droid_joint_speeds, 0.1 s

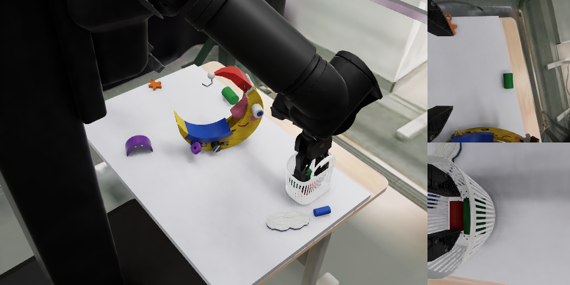R joints -41 -43 84 -93 15 54 52, 364 -260 36, 0 -13 -99, 100 2 0, 56. L joints -12 88 -78 -135 69 0 40, 244 267 177, 56 -14 -82, -26 -97 -1, 105. Camera -320 -720 898, 45 58 -68, 79 -61 0

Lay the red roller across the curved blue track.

[0.03, 0.07, -0.01, 0.16, -0.01, -0.09, -0.05, 0.47, 0.00, 0.00, 0.00, 0.00, 0.00, 0.00, 0.00, 0.02]
